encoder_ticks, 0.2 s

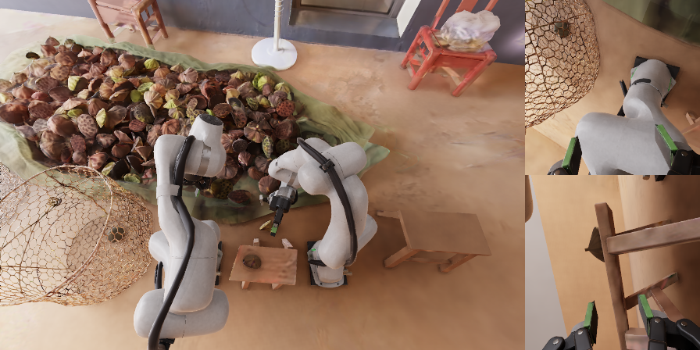R joints 38 23 -10 -145 50 78 -81, 70 -35 165, -94 34 1, -1 0 -100, 52. L joints 13 -61 -23 -142 6 65 -8, 145 309 434, -32 41 -85, 20 -85 -49, 88. Camera -195 33 1257, 46 -2 -89, 0 -100 2
2485,2307,1929,398,2617,2940,1123,52,2201,1354,1782,433,2120,2789,1953,88

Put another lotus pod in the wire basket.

2483,2304,1932,396,2618,2942,1123,52,2084,1312,1732,392,2075,2796,2026,87
